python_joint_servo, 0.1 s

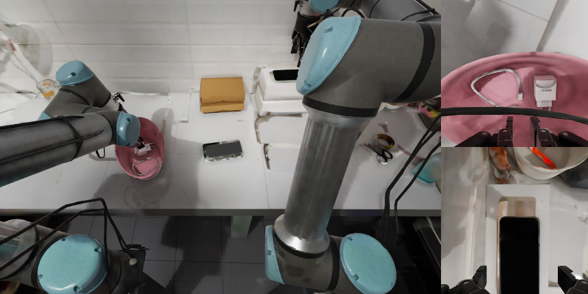R joints 80 -62 68 -95 -90 -103, 702 -292 237, -1 0 -100, -100 -6 1, 88. L joints 76 -97 134 -135 -102 54, 405 277 112, 9 -24 -97, 94 35 -1, 24. Camera -109 1 755, 61 0 -79, -1 -100 0
right.servo_j([1.396, -1.077, 1.179, -1.666, -1.572, -1.798])
right.gripper.move(0.088)
left.servo_j([1.319, -1.688, 2.336, -2.364, -1.789, 0.943])
left.gripper.move(0.024)

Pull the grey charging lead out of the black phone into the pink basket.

right.servo_j([1.398, -1.084, 1.151, -1.636, -1.572, -1.799])
left.servo_j([1.320, -1.718, 2.310, -2.311, -1.789, 0.943])
